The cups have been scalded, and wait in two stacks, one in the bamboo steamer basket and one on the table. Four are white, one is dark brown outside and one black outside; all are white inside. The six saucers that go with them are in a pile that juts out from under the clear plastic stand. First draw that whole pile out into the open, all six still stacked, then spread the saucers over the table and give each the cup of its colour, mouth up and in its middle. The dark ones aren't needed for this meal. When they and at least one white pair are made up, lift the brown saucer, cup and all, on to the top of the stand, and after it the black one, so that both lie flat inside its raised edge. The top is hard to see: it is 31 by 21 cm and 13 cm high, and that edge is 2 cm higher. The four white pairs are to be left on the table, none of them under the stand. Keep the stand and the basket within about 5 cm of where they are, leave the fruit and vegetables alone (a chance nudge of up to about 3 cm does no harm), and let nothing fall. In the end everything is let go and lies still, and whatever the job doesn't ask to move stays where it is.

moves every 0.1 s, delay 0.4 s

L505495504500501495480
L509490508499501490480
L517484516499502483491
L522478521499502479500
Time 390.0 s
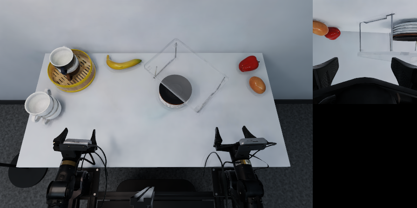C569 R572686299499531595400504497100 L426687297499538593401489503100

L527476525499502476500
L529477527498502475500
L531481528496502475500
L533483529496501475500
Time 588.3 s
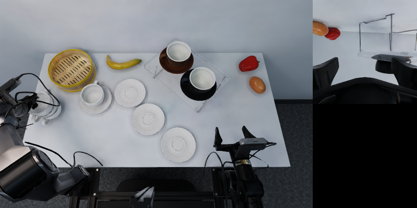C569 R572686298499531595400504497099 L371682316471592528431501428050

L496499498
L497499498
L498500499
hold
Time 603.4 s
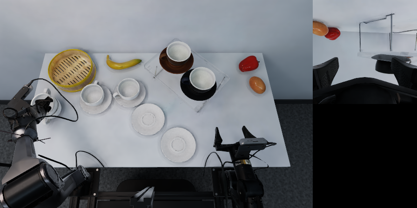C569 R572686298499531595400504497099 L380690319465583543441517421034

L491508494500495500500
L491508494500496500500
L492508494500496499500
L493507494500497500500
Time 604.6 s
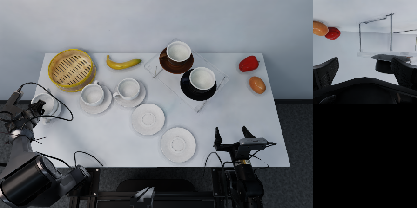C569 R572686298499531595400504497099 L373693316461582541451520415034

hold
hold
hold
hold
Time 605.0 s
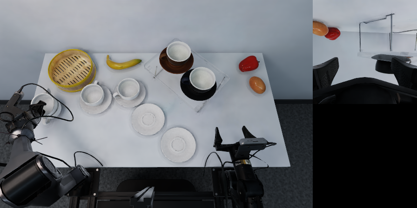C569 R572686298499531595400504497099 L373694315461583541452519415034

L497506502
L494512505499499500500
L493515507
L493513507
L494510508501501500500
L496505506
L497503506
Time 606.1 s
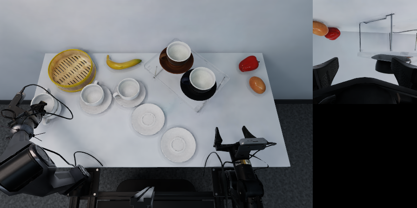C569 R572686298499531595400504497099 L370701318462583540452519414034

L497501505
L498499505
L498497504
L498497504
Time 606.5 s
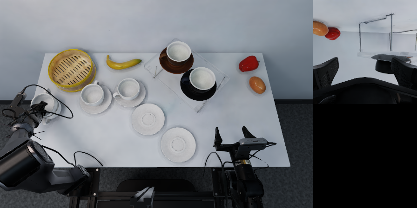C569 R572686298499531595400504497099 L369704318462584539452519414034

L499497504
L499496503
L499497503
L499497503
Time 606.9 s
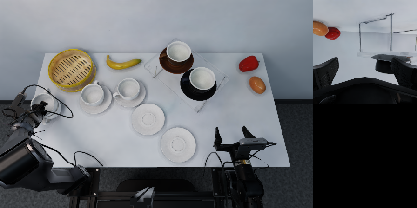C569 R572686298499531595400504497099 L369704319462584539452519414034

L500498502
hold
hold
hold
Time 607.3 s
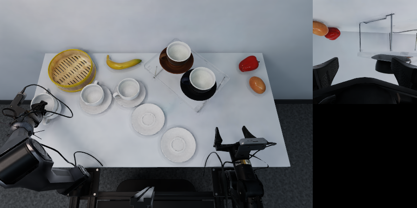C569 R572686298499531595400504497099 L369704319462583540452519414034

L500500499500500500466
L500500499500500501466
L501500500500500500482
L501500499500500500494
L500495499500500500494
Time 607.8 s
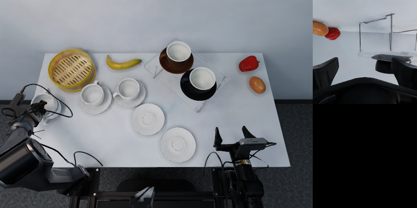C569 R572686298499531595400504497099 L369704320461583540452520414019

L500491498500499500494
L500481496
L500471495
L498459498
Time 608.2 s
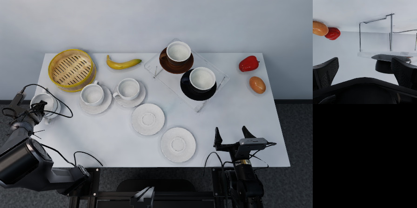C569 R572686298499531595400504497099 L369704319461583540452519414008

L496452500502499503494
L496462502502499503494
L495475502503498503494
L496486501503499502494
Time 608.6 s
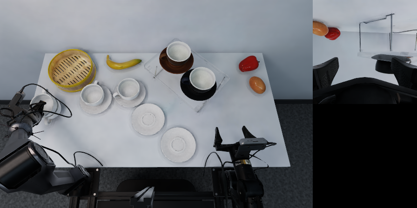C569 R572686298499531595400504497099 L370699317463585538453518414008

L496489502503499502494
L496489502502499503494
L496489503503499502494
L497490503503499502494
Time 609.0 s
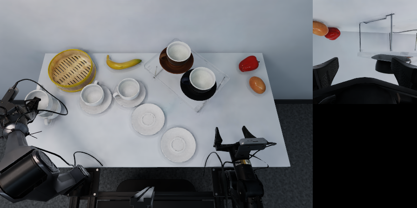C569 R572686298499531595400504497099 L370692317463585538454518413008

L498493503
L499496502
L499498501
hold
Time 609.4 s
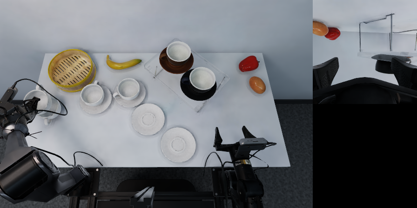C569 R572686298499531595400504497099 L369691318461584538454518413008

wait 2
L509499501498503502494
L520500502497505503494
L533501503496511503494
L542505501495515501494
L539507499495514500494
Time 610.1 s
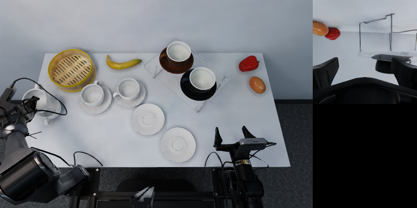C569 R572686298499531595400504497099 L369689318460583539454519413008

L541508498494516500494
L544507499494517500494
L537507498495515500494
L538507498495517501494
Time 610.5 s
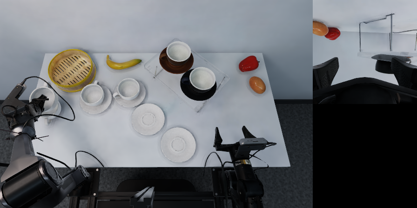C569 R572686298499531595400504497099 L380688320463582543442515420008

L541507498495519501494
L534507498495515500494
L535508498495516500494
L540508498495518500494
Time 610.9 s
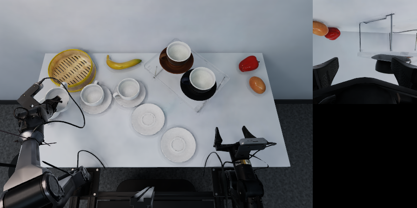C569 R572686298499531595400504497099 L392688321469583547429513430008

L533508497495515500494
L534508496495516500494
L539508497495518500494
L531507496496514500494
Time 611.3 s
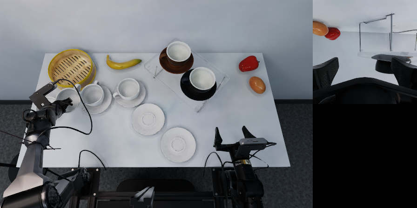C569 R572686298499531595400504497099 L403688322477583550417510445008

L533508496496515500494
L537509497495518501494
L545510497495522501494
L547510497495523502494
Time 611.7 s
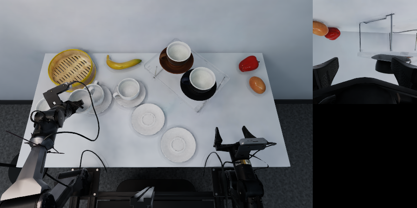C569 R572686298499531595400504497099 L414688323485584552408508461008

L532509496495516501494
L531509497495516501494
L536510498495518502494
L530510498495514502494
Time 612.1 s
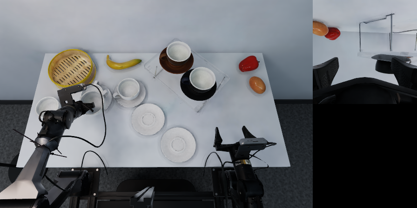C569 R572686298499531595400504497099 L426688323495585553402506481008

L532511498495515502494
L536511499496517502494
L529511499496515502494
L532510500497516502494
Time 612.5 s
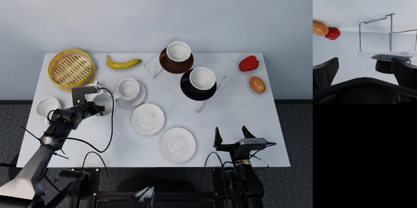C569 R572686298499531595400504497099 L437689323504585552400505499008

L537510501497517502494
L534510501497515502494
L535510500497515502494
L539511500497516503494
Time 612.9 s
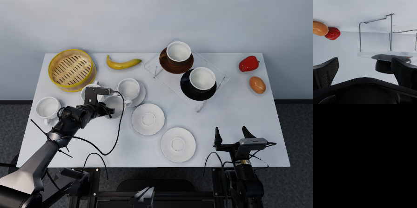C569 R572686298499531595400504497099 L446691323510587549401503515008

L536510500497515502494
L537510500497516503494
L539511500498517503494
L539511499497516503494
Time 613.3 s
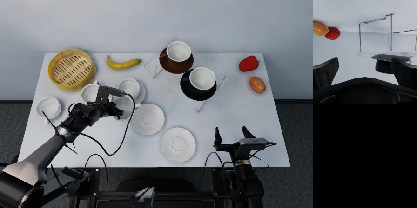C569 R572686298499531595400504497099 L458692324517587546405501532008

L539515499497515503494
L537518499497513503494
L531519498497511503494
L520522497498508502494
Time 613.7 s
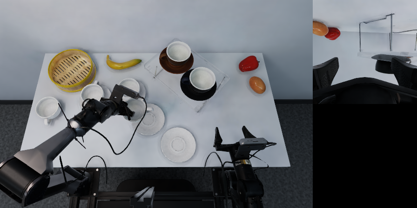C569 R572686298499531595400504497099 L470693325522588542412499548008

L510524497498505501494
L505525497498503501494
L502525494497502502494
L500523493497501502494
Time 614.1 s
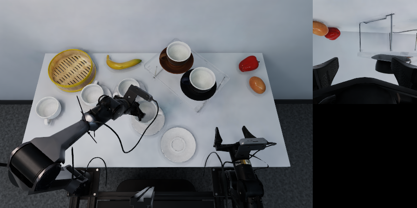C569 R572686298499531595400504497099 L480697326526589538419498558008

L500521493497501502494
L499520493497501502494
L499519494497501502494
L498520493497501502494
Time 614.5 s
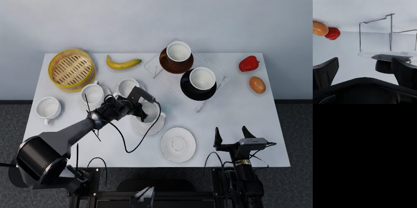C569 R572686298499531595400504497099 L482701327527588539420498560008

L498519493497501502494
L498516493497501502494
L498513493497501502494
L498511493497501502494
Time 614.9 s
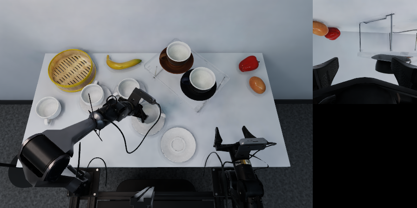C569 R572686298499531595400504497099 L482704327527588539420498560008

L498511492497501502494
L499510493497501502494
L500506496
L500503498
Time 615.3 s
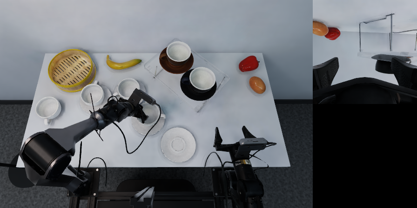C569 R572686298499531595400504497099 L482706327527588539420498560008

hold
hold
hold
L500500499500500500528
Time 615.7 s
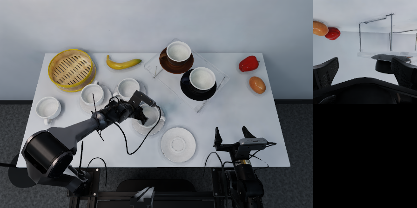C569 R572686298499531595400504497099 L482708325526589536420498560008

L500500499500500500528
L499500500500499500519
hold
hold
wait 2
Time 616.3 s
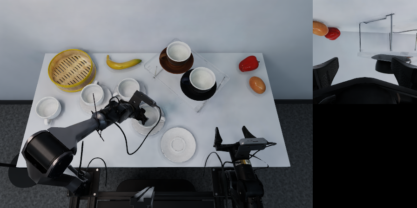C569 R572686298499531595400504497099 L482708325526589537420499560034

L496490495
L492479490
L490466489
L489459490
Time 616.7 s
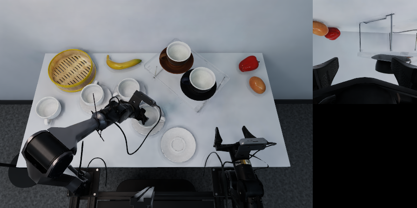C569 R572686298499531595400504497099 L482708325526589537420499559034

L477469493498495502500
L465481497498491502500
L463493498498490501500
L460501497498489502500
